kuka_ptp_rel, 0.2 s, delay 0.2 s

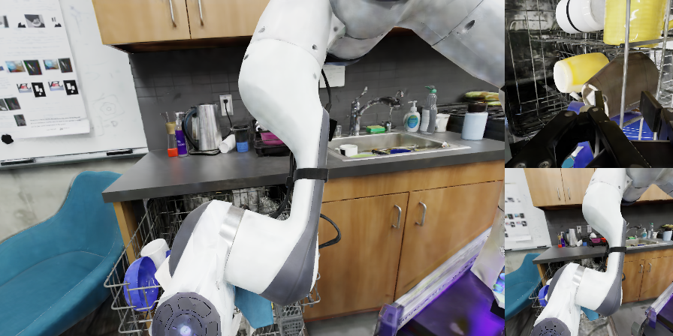R joints 39 50 31 -110 -90 102 66, 372 437 -105, 75 -34 -57, -51 26 -82, 40. Camera -67 573 306, 83 -47 -32, -51 -86 -7

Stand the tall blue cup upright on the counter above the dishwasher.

PTP_REL {A1 -4.95, A2 -2.26, A3 2.30, A4 1.23, A5 5.46, A6 5.16, A7 -1.81}
GRIP(39.1)
